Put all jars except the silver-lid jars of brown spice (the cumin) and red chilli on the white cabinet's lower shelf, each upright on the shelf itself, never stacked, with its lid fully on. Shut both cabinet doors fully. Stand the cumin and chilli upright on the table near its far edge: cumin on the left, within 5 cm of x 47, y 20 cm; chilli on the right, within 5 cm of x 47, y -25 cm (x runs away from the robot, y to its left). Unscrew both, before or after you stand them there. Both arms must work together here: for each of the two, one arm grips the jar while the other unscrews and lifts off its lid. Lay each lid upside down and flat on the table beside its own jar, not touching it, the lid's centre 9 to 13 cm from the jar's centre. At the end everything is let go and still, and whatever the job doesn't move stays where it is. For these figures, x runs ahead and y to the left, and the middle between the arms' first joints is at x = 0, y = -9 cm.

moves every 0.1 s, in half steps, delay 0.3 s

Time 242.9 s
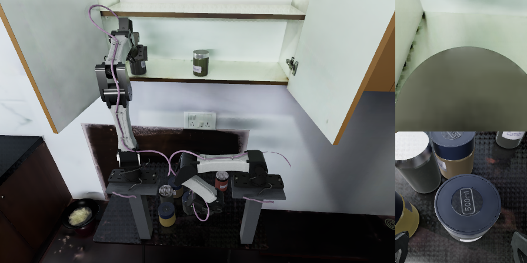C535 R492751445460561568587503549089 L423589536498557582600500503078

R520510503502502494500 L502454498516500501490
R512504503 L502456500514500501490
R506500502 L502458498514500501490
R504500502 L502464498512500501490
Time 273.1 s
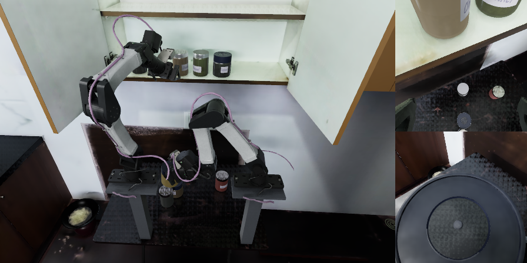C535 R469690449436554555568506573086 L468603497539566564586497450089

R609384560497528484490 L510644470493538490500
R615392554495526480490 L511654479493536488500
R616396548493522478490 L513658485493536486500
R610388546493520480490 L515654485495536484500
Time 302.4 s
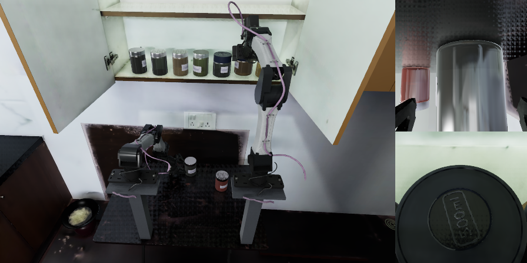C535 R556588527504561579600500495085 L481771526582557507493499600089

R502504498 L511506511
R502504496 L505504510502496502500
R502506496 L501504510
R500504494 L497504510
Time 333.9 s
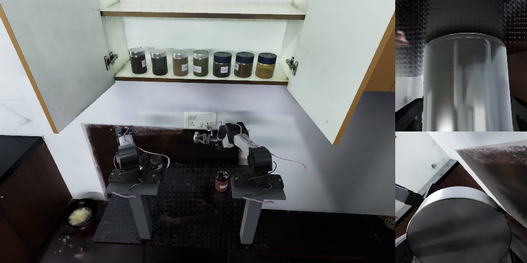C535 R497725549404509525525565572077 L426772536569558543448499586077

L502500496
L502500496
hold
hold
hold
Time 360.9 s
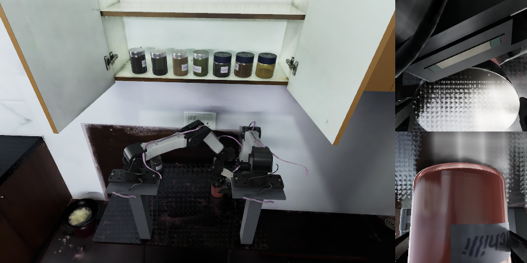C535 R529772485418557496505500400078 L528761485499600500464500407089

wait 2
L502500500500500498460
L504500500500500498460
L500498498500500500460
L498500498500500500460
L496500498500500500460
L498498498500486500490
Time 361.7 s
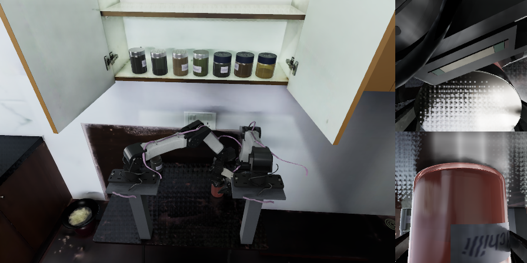C535 R529772485418557496505500400078 L529761486500600500464500407077

L498498498500472500490
L496498498498438500490
L496498498498440500490
L496498498500450500490
L498498500500466500490
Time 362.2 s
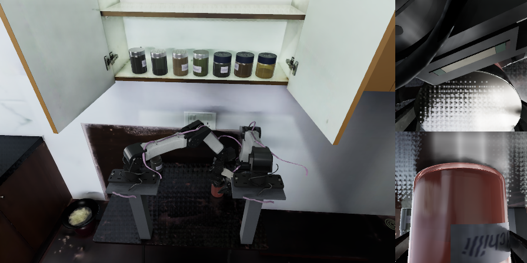C535 R529772485418557495505500400078 L529761485500600500472500404077

L496498500500476500490
L498498500500482500490
L498498500500486500490
L498498500500488500490
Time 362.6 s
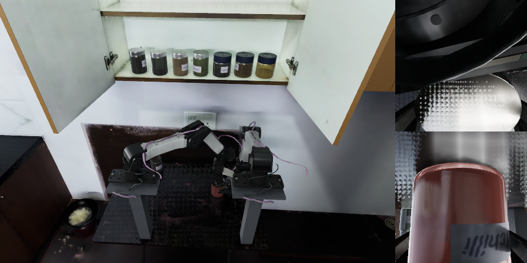C535 R529772485418557495505500400078 L529761485500600501484500401077

L498498500500488500490
L498498500500488500490
L498498500500488500490
L498498500500488500490
L498498500500488500490
L498498500500488500490
L498498500500490500490
L498500500500496500490
L500500500500500500490
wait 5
L496496500500476500490
L494492500498450500490
L494492500498404498490
L494492500498360498490
L494490500496318498490
R496500504 L492490502494280498490
R496500504 L490490501494266500490
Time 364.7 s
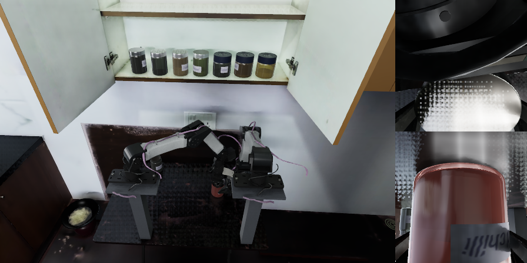C535 R530772485418557496505500400078 L529761485501600501498501400077

R496500502 L500500500500500500490
R496500502 L500500500500500500490
R496500502 L500500500500512500490
R496500500
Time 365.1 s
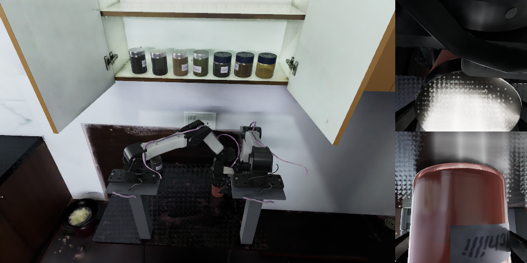C535 R530772485418557496505500400078 L529761485502600501518500402077

R496500500
R496500500500498498514
R496500500500498498513
R498500500498498498512
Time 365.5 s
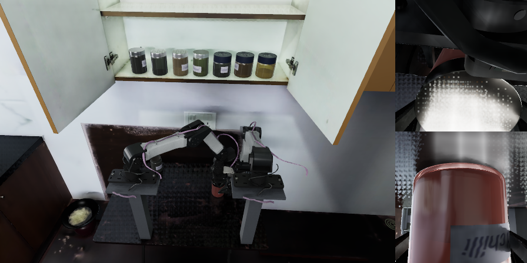C535 R530772486418557496505500400078 L529761485502600501516500401077

hold
hold
hold
R508500498
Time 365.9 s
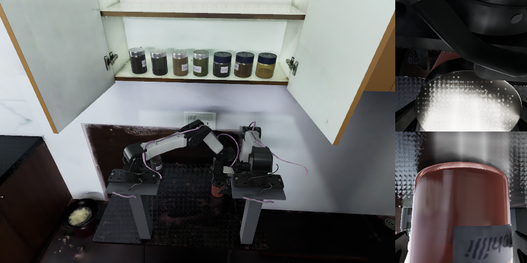C535 R529772486418557496505501400089 L529761485502600500515500401077

R516500499
R522502499
R528502499 L500500496
R526504499 L496500494
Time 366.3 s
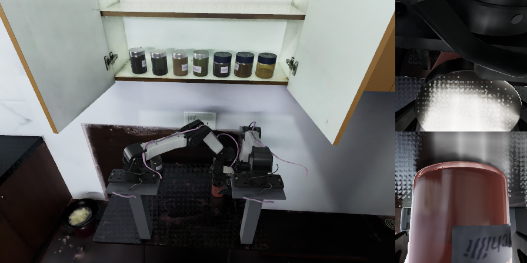C535 R529772486418557495506500400089 L529761486502600500516500401077

R524504497 L492502492500504506490
R520506497500504498460 L490502491500504506490
R520508499500504498460 L490502493500502506490
R518508497498504498460 L488502495500500506490
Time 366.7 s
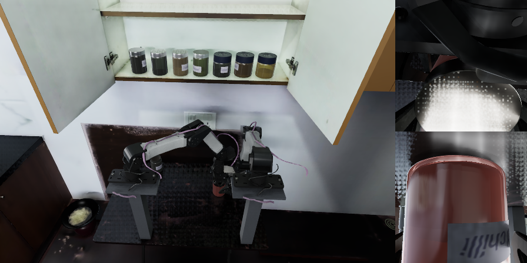C535 R530771486417556494507500400089 L531760486505600501515500401077

R516508497498504498460 L486502495
R512508497498504498460 L486502497
R512508497 L486502497
R510508499 L486502497500498506490
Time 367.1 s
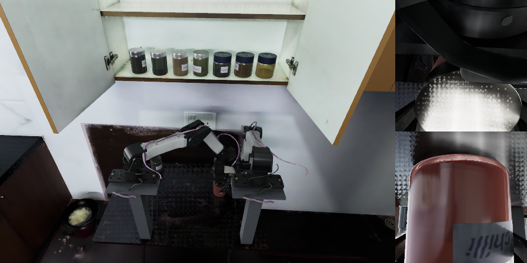C535 R531771486417556494508500400078 L531760486505600501514501401077

R508508498 L484502497498498506490
R508508498 L484502497498498506490
R506506496 L484502495498498506490
R506506498 L484502495498498506490
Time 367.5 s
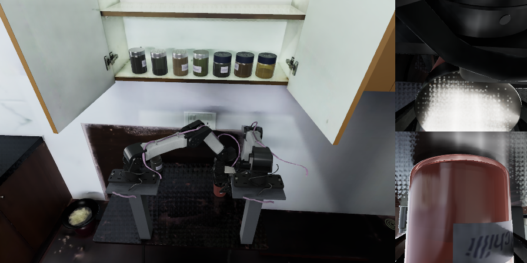C535 R531771486418556494507500400078 L532760486505600502513501401077

R504506496 L484502495498498506490
R504506496 L484502495496498506490
R504506496 L484502495496498506490
R504506498 L484502495498498506490
R504506498 L486502493498500506490
R504506498 L486502493498500506490
R504506498 L486502495498500506490
R504506498 L486502493498500506490
R504506498 L486500493498500506490
R504506500 L486500493498500506490
R504506500 L486502495498500506490
R504506500 L486500495
R506506500 L488500495
R506506500 L488500495
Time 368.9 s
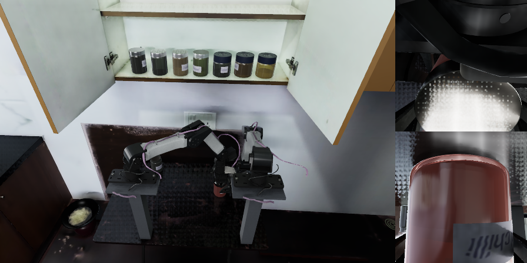C535 R531771485417555495507500400078 L532761485505600502513501401077

R506506502 L488500495
R506506502 L488500495
R506506502 L488500495
R506506502 L488500497
R506506502 L488502497
R506506502 L488500495
R506506502 L488500497
R506506502 L488500497498498504514
R506506502 L488500495498500504514
R506506502 L488500495498500504513
R498506500502496496490 L519496513504500492500
R490506493502492496490 L552492533511498479500
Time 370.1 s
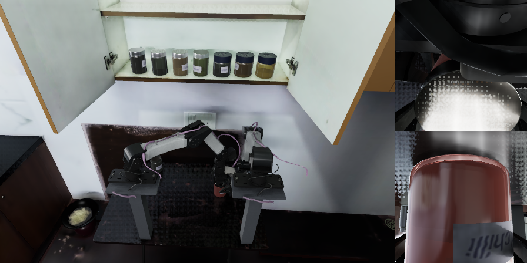C535 R532771486417555496504499400078 L527761483498600499513499401089

R490504493502492496490 L558490537513498477500
R492504496502492496490 L560474539513500477500
R492504494502494496490 L558456537513500479500
R496504494502494496490 L547446528511502483500
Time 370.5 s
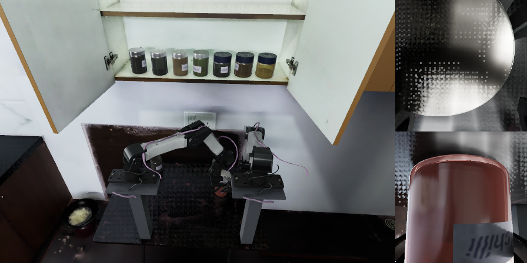C535 R533771487417555497502499400078 L524762481493600496513497401089

R496504492 L543436524509502484500
R498504492 L543436524509502486500
R500504494 L547444526509502484500
R500504494500498498514 L543454524509502486500
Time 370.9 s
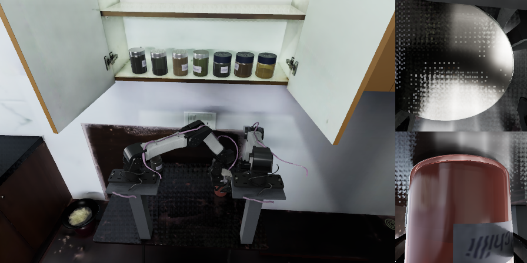C535 R533771487417555497504500400078 L524760481494600496513497401089

R502504494498498498513 L535464520507502488500
R502502494498498498512 L533468518507502488500
R496494496 L535468520509502488500
R494490498500502508500 L537468520509502486500
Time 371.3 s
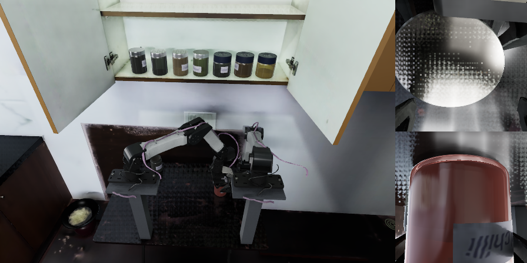C535 R533773486419559495506500400089 L525757482495600497513498401089

R494490498500502508500 L537470520509502486500
R502490498498502508500 L533476518507502488500
R512490501498504508500 L521488511504502492500
R516490501498502506500 L508500502
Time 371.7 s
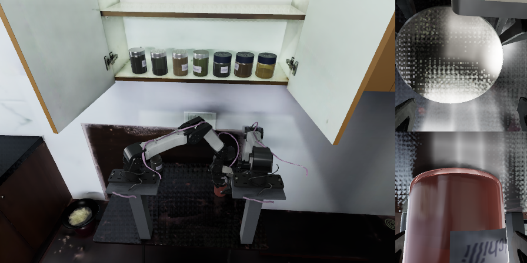C535 R533773486420560495507500400089 L527755483497600499513499401089

R522492501500504506500 L500504498
R516494499500502506500 L498504498
R508496496 L496504498
R502498496 L496504498
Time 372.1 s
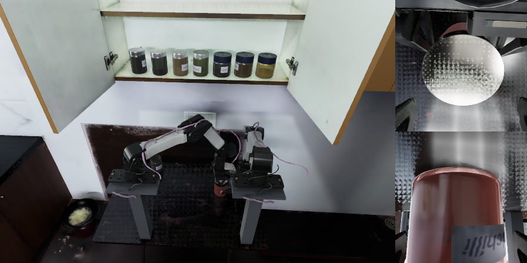C535 R536772486419559495506501400089 L530752485501600501512501401089

R498498494 L496504496
R498498494496502504500 L498504496
R498498496 L498504496
L496504498
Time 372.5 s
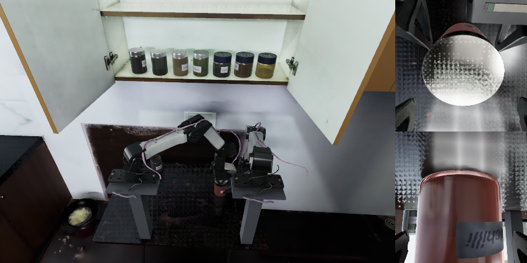C535 R536772487419558495507501400089 L530752485501600501512501401089

L496504498
L496504498
L498504496
L498504496
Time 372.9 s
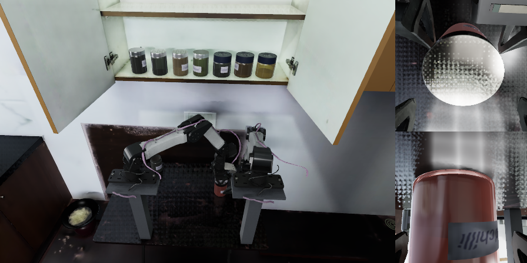C535 R536772486418557495506500400089 L530752485501600501512501401089

L498504498
L496504498
L496504498
L496504498
R502500502500500500460 L498504498
R504500504500500500460 L498502498
R504500502500500500460 L498504498
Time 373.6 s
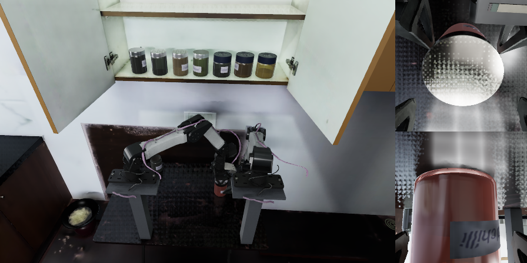C535 R536772486418557495506500400083 L530752485501600501512501401089

R504500502500500500460 L496502498
R504500500500500500460 L496502498
L498502498
L498502498
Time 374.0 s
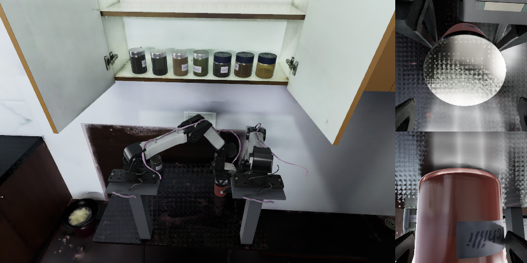C535 R536772486418556495506500400077 L530752485501600501512501401089

L498502498
L496502500
L496502500
L498502498
L498502498
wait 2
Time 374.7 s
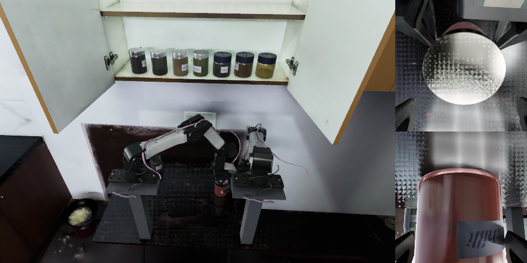C535 R537772487418556495506500400077 L530753485501600501512501401089

hold
L506510498
L512518499498496502500
L522526503500498502500
L528528503500500500500
L520524499
L510520495
L502510494
L502504496
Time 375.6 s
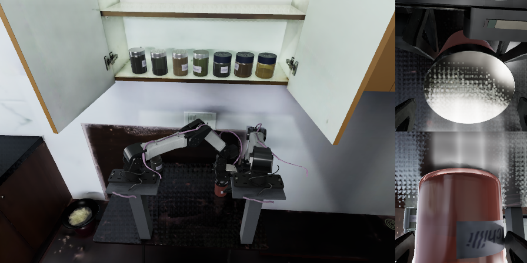C535 R537772487418556495506500400077 L533757486501600501512501401089

L506500500
L508498502
L508498502
L508498500
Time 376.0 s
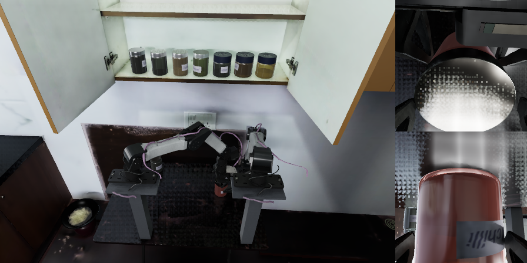C535 R537772487418556495506500400077 L533759485500600500512500401089

L508504500
L506510500
L502514500
L500514498
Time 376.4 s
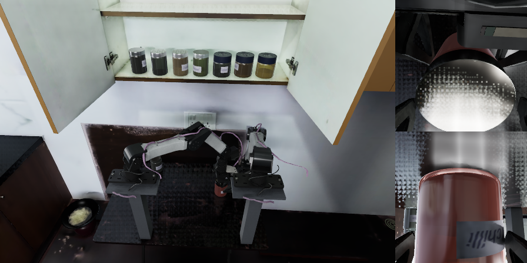C535 R537772487418556495506500400077 L534759486500600501512501401089

L498508500
hold
hold
hold
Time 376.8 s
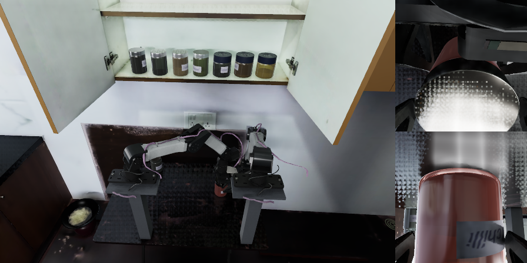C535 R537772486418556495506500400077 L534761486501600501512501401089

hold
L502498502500500500460
L502498500500500500460
L502500498498500500460
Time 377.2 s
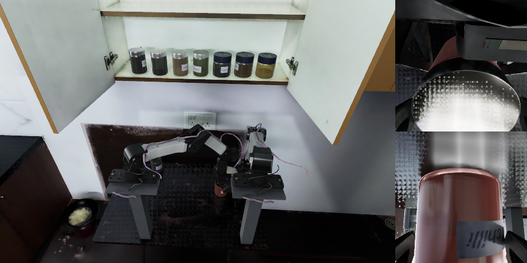C535 R537772486418556495506500400077 L534761486500600501512501401083

L502500500500500500460
L502500500500500500460
L502500500500490498490
L502500500500478498490
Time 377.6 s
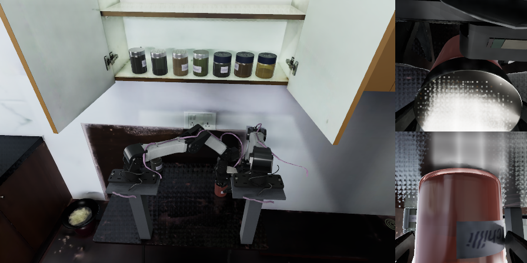C535 R537772486418556495506500400077 L534761486500600500512500401077

L502500500500450498490
L502500500500428498490
L502498500500400498490
L502498502500382498490
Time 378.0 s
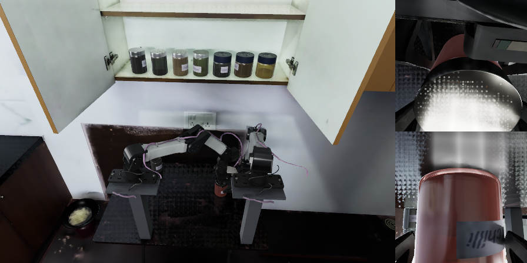C535 R537772486418556495506500400077 L534761486500600500525500403077

L498504502500364498490
L498508502500358498490
L498506502500356498490
L498506504500354498490
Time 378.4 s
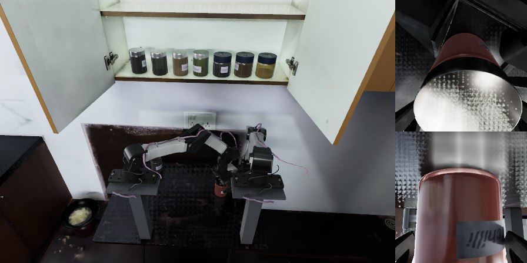C535 R537772486418556495506500400077 L534759485500600499564500423077

L496506504500354500490
L496506504500352500490
L496506506500352500490
L496506506502354500490
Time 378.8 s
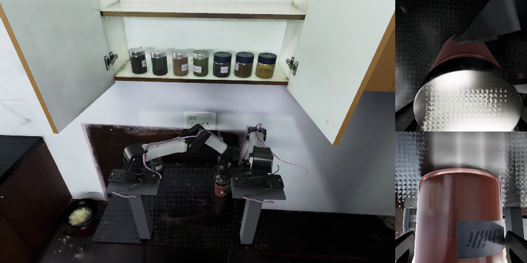C535 R537772486418556495506500400077 L534759485500600499598500479077

L494506506502362500490
L492504506500372500490
L492504506500394500490
L490502503500412502490
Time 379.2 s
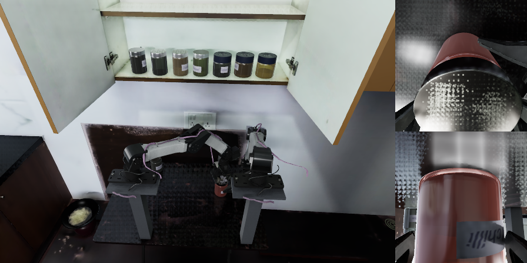C535 R537772486418556495506499400077 L535759485501600499589499546077

L490496501500442504490
L490490501500466504490
L488478501500482504490
L488468501500488504490
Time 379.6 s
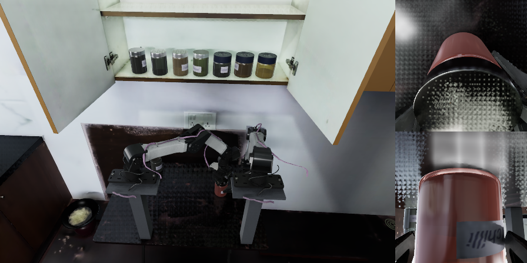C535 R537772486418556495506499400077 L535760485502600500560499580077

L488454501500492504490
L488442501500496506490
L488438501500498506490
L490442501500498506490
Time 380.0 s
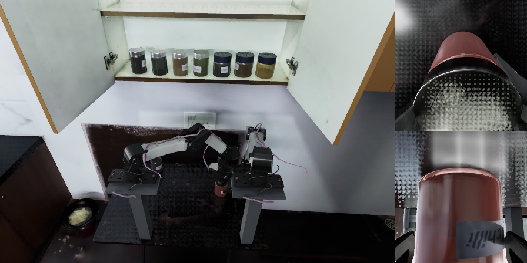C535 R537772486418556495506499400077 L535759485503600501555498584077

L494454506
L501460510
L503464512
L503464512
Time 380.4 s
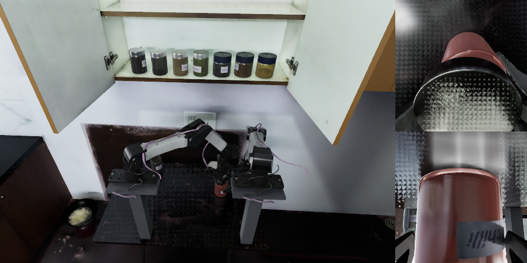C535 R537772486418556495506499400077 L533754483501600499554500584077

L503464512
L503464512
L503468512
L503478510
L498492504
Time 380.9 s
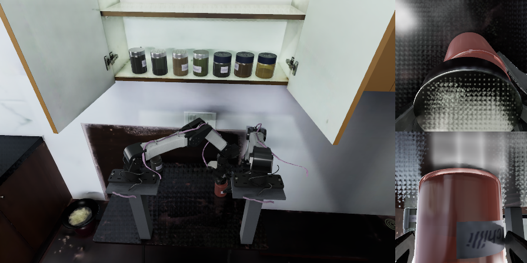C535 R537772486418556495506499400077 L533753483501600499554500584077

L490504499
L490508497
L494506500
L500504502
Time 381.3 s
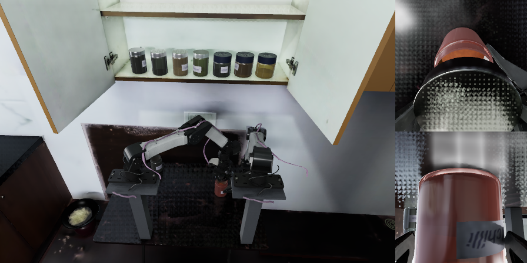C535 R537772486418556495506499400077 L535749485502600500554499584077

L500504502
hold
hold
hold
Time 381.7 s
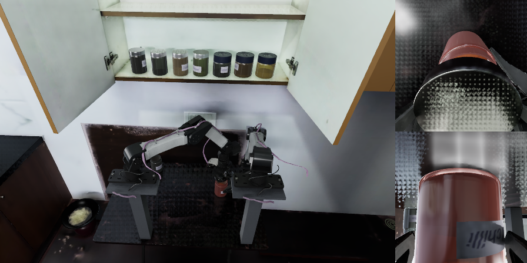C535 R537772486418556495506499400077 L534749484501600500554500584077

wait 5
R501486514504500500490 L502496500
R503472526506500500490 L502488502
R501458528506502500490 L502470506502502498490
R501442528506502502490 L503452510502504496490
R498434532506502504490 L503436524509512490490
R498434536506504506490 L512422543513518483490
R498442538506504506490 L510424571523530473490
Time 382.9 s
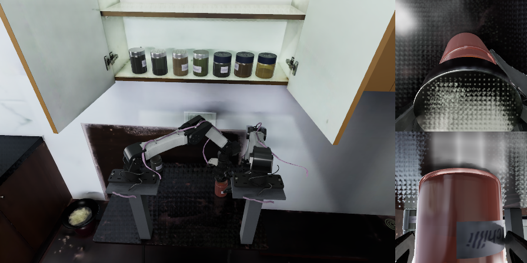C535 R537770486419558495506499400077 L533749484499600499554501584077

R498446536504506508490 L509432593532540466490
R498452538504508508490 L500444610540550458490
R500454542504508508490 L500450624548558454490
R503456560506512508490 L503446636553564449490
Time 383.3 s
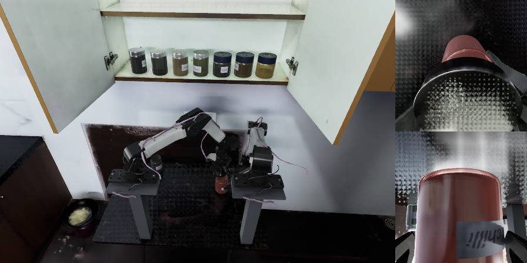C535 R538764488419559496504499400077 L530739491510599507563489577077

R504456576508514508490 L511440643557568443490
R511456607510522509490 L513432645561570439490
R513452629511526511490 L513424643565570437490
R517450645511530511490 L509422631569568437490
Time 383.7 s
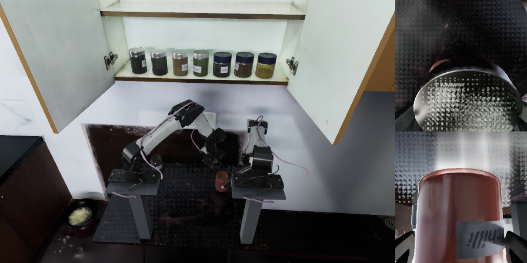C535 R538764491419559498501498400077 L524738506527595518573468560077

R516452647513530513490 L504426618571568438490
R513456641511532515490 L495440596573566442490
R511462631509532514490 L486458575573564446490
R506474610505530516490 L485462565575562448490
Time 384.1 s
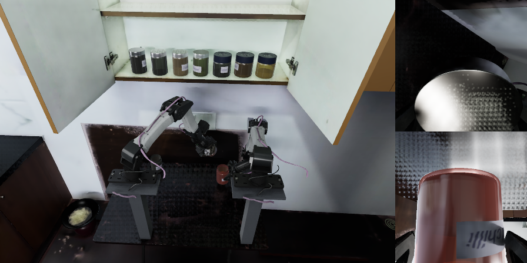C535 R542762512422561513486503401077 L519728532560573532569432524077

R503484590503526516490 L489450564579562448490
R499492562501520516490 L489434562585562450490
R496492544503514514490 L485426555587562452490
R494490534505508512490 L480432535582558458490
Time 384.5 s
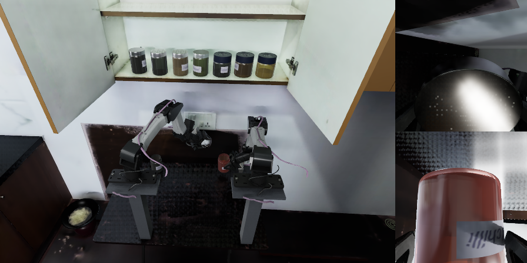C535 R545760529424560526470504405077 L513728545581547534553416489077

R492488530507504510490 L477444515576554466490
R493486528512500509490 L483462489559546475490
R493484524512498509490 L491474478547536482490
R493496516512498507490 L499482472533528490490
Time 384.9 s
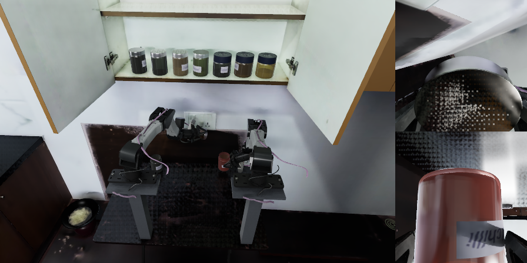C535 R545762531425559529464500407077 L508719556594520527531418452077

R491510510510498507490 L501488474524520493490
R490520503508496506490 L503490478520514495490
R492524500506496506490 L503492482518512495490
R492520500506496504490 L503494484518510495490
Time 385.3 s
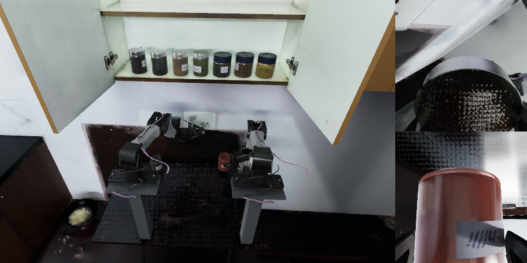C535 R545764532425559530463500407077 L507718556597514520523422442077

R492514502506496504490 L501494484518510497490
R492508506508496504490 L501496486514508497490
R494504508508496504490 L501498490510506499490
R496502508508498504490 L500502494506502498490
